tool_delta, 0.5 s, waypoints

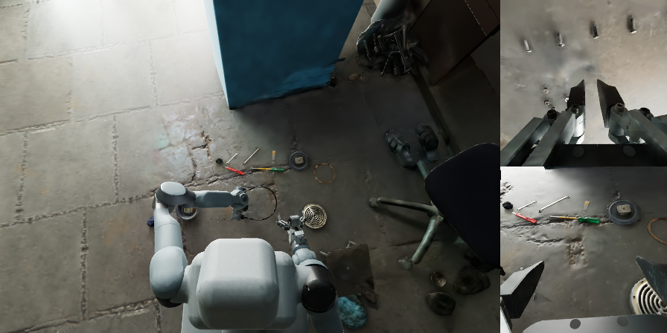R 192 1327 219, -11 59 80, 99 -2 15, 101. L -63 1523 259, 0 100 0, -98 0 18, 14. Camera 1554, 0 94 33, 100 0 0

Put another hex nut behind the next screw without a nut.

L462469508500500499499
